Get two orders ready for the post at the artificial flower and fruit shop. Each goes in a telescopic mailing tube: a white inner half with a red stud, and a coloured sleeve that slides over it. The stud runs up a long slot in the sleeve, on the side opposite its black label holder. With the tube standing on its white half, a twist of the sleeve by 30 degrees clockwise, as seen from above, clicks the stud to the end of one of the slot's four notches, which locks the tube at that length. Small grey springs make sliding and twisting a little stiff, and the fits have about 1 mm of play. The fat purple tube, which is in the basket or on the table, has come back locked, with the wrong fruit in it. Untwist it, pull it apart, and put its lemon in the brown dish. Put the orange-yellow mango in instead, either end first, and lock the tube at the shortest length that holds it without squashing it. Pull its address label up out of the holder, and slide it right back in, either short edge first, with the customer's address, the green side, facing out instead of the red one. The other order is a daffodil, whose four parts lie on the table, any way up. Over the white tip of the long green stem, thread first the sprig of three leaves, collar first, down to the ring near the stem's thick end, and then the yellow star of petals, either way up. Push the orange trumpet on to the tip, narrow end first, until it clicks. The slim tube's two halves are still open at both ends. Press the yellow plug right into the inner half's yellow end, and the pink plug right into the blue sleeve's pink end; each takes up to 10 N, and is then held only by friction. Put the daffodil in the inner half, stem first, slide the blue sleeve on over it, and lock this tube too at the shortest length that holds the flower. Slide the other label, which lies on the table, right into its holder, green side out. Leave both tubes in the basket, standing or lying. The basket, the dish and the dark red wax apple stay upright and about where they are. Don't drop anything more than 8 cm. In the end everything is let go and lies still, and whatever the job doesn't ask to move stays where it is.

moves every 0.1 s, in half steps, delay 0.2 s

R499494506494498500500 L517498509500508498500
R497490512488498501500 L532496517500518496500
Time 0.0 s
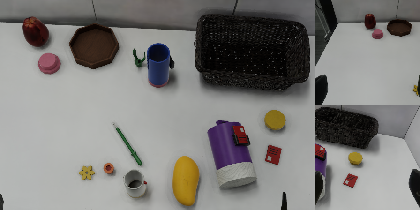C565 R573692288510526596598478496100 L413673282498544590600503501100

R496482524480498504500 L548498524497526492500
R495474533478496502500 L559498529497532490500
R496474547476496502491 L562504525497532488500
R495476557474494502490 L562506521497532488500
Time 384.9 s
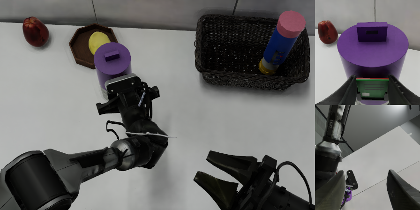C565 R514649293413490548531414540049 L473704358467538586594505534038

R501476566483516507500 L501464510510502501500
R500480568483516507500 L508448499514504501500
R494482577479516508500 L513446489514504501500
R493476589477518508500 L516450477512504501500
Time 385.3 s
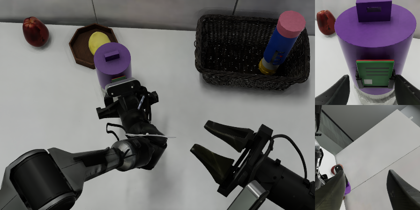C565 R513647304417495555536419547049 L473708357467542585594506534049

R497482566483516507500 L512460479510504501500
R495488567481516508500 L512462473510504499500
R490486573479518510500 L511460467510504499500
R487486583475520510500 L515456461512504497500
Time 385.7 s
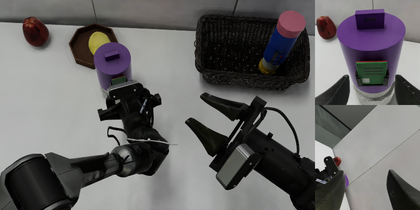C565 R512646316422499562542426552049 L474705353469540586595506531049

R485490588473522512500 L515468461510504497500
R483494588471522512500 L509482463508506497500
R484496578475520512500 L506490469506504498500
R480502576473522512505 L495510464504506498500
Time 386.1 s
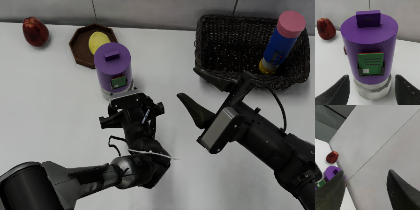C565 R508646330428506570551436558049 L477703347472539588596506528049

R474506578471524512505 L489526459502506498500
R477504566475520512500 L489526463502506498500
R475510564473522512500 L491526461500510498500
R471516565471522514500 L490530457500512498500
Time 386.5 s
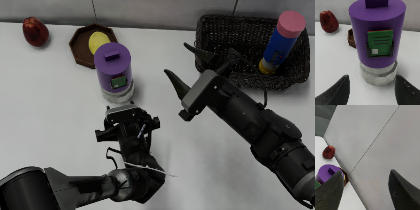C565 R504649342436514576560448561053 L473709340472540587596508527049

R474512552477520512500 L493522464500510498500
R472520550475522512500 L498512472502508496500
R464524551471524512500 L500504478502508496500
R471518541477520510500 L505498486504508496500
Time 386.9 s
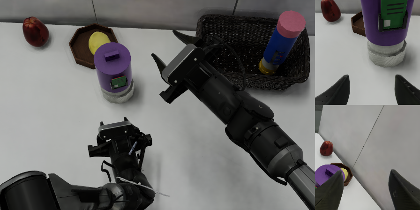C565 R499654352444523580569461560053 L470716334474543587597511523049

R469526537475520510500 L509490493505506494500
R463534537473524512500 L512484499505506494500
R468524529479520512500 L512482501506504496500
R464532523477522510500 L514482501506504496500
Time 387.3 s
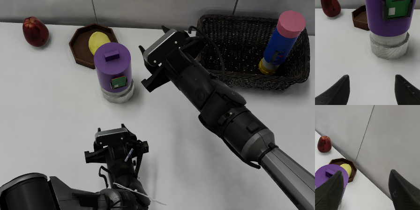C565 R492661358452533581578474557053 L468718332476544587597510522049

R460538523477522508500 L512484501506504496500
R465528517481518508500 L510484503506504496500
R465538511477520510500 L506488503
R461544509475524510500 L502494502
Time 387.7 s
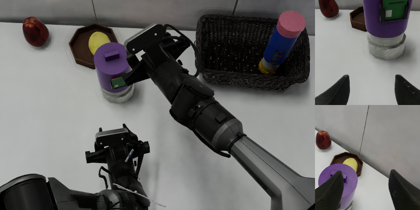C565 R485669362460543581585483551053 L470716332478543588598508520049

R462538507479522508500
R466538503480520506500
R472532502482518505500
R476524500487516507500
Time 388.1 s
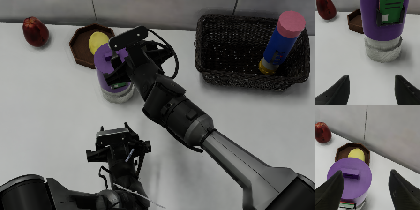C565 R479678363467552579590492543053 L470716332479542588598507520049

R480518500488514505500
R482512499490510505500
R490502501494508504500
R492498503496506504500
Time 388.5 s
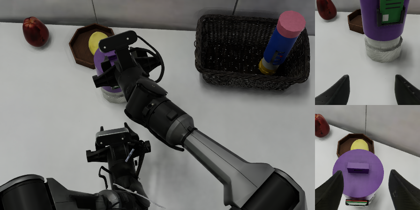C565 R475685363472558576593497536053 L470716332479542588598507520049

R492496505498506502500
R490498505
R490500505498504502500
R490500505498504504500
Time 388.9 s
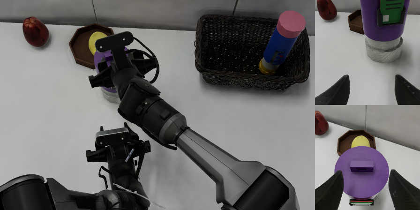C565 R473687363474560576594498534053 L470716332479542588598507520049

R494498504498504504500
R496492502
R498486500
R498484500
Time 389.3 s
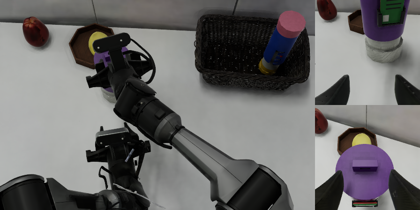C565 R472690364475561575595499533053 L470716332479542588598507520049

R500482500
R500484502
R500486500
R500490500
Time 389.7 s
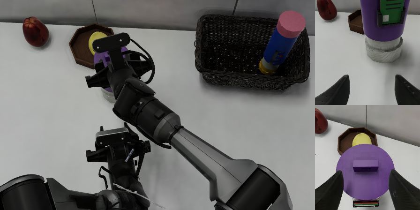C565 R472689364475561575595499532053 L470716332479542588598507520049

R500492500
R500494500
R500494500
hold
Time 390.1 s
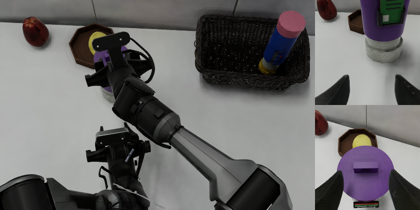C565 R472688364475561575595500532053 L470716332479542588598507520049

hold
R497508510504500502500
R492518519506500505500
R492520519506500505500
R490526523506498503500
R494528523
R494526523
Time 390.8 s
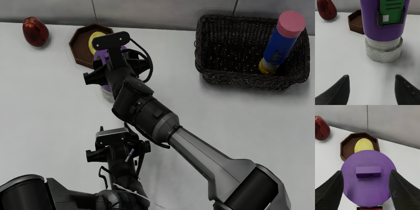C565 R470689365473558577595503531053 L470716332479542588598507520049

R496520522
R497514518
R499514518
R497516518
